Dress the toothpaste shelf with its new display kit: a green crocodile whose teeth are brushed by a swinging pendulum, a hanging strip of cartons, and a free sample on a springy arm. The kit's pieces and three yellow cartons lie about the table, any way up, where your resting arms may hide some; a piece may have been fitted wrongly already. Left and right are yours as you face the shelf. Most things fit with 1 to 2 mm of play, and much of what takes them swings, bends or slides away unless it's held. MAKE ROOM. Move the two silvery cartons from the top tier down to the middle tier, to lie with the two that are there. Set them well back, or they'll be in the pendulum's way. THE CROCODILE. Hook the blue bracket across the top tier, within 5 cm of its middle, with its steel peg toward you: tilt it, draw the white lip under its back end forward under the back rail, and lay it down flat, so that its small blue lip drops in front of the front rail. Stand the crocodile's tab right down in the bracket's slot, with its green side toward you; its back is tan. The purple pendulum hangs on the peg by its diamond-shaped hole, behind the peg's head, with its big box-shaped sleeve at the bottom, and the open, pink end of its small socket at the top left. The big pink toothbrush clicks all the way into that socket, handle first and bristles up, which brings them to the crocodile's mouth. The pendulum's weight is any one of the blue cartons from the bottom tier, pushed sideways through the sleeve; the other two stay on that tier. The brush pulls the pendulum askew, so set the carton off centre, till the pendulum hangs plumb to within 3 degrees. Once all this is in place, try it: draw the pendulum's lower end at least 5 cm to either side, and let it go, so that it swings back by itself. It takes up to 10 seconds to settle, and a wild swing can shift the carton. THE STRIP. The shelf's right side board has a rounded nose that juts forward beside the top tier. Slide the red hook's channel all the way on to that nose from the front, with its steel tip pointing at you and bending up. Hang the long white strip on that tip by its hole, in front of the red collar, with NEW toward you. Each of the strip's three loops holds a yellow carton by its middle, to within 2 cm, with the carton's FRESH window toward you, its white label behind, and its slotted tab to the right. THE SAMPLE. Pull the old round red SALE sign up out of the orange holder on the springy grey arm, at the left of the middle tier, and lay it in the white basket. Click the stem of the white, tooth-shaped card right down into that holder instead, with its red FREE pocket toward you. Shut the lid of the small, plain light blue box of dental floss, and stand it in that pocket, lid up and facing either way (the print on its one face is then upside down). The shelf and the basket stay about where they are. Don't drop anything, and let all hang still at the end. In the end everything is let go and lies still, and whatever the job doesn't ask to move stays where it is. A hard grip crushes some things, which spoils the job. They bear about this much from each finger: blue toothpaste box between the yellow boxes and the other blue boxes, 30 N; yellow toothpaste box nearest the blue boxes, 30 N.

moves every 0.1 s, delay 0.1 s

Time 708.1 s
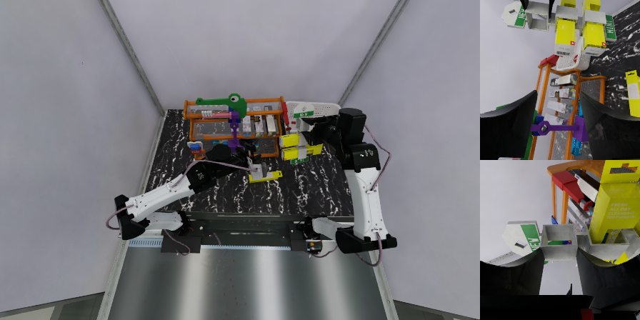C560 R565639371480550584509587451047 L518650346583515553520581445065

R496497502512470504490 L510552489475511498500
R498498503512469504490 L510550489475511496500
R500502505509473505490 L509547489477510497500
R508508507508474504490 L509552489475510497500
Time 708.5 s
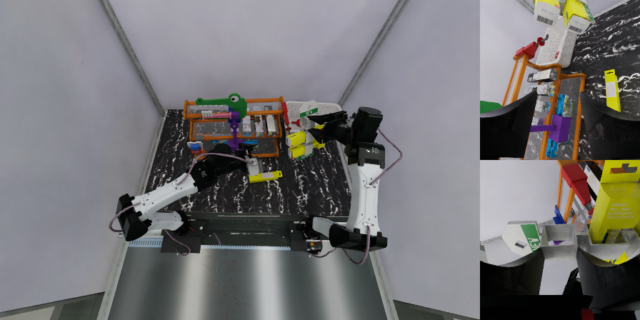C560 R569638373463541583515591461047 L518662349585522548522568430066

R507509505508471505490 L509553489474511496500
R503506501507474505490 L508546488478510497500
R508504501508474505490 L507549489476510497500
R508499499510472505490 L508549488475511496500
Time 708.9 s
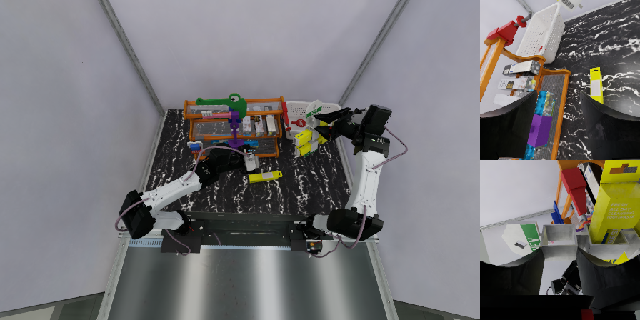C560 R575643379449538577519593467047 L517674352587527542523553419066

R504493496510474506490 L508543487478511496500
R499493492507480506490 L506549488476510496500
R490493485504485506490 L507549486475511495500
R486490481502488507490 L506541485477511495500
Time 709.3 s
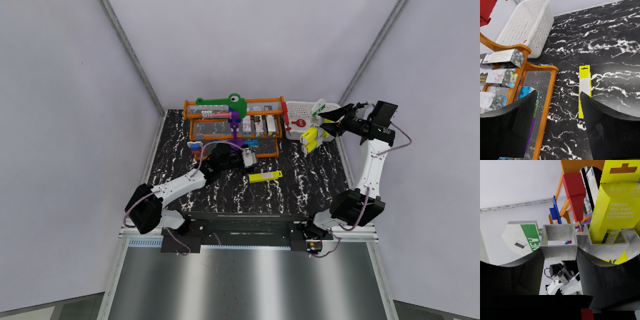C560 R581645383439533572524594477047 L517685355589529536524537410066

R486489483501490507490 L505545487476510496500
R487490485500491507490 L506546486475511495500
R488490485500492507490 L506540484478511496500
R489491486499493507490 L506543484481510496500
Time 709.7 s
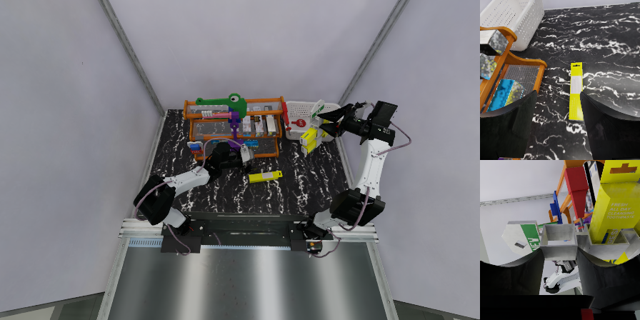C560 R580644382436531570524595480047 L517697359591530529524519405066

R489491486499493507490 L506541483486510495500
R489491486499493506490 L507539482490509496500
R489491486499493506490 L505540481492509498500
R489491486499493506490 L505533480493508500500
